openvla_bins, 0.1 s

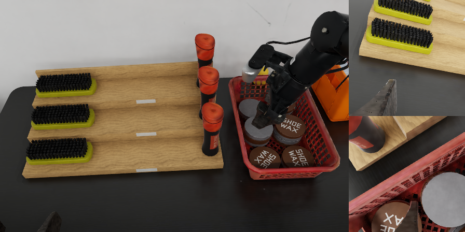R 192 -12 626, -26 52 81, 51 -64 57, 75. L -231 170 452, 11 -50 86, 95 -20 -24, 100. Camera 569, -4 -66 -75

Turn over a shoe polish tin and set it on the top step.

128 129 130 128 128 128 189 128 128 128 128 128 128 255
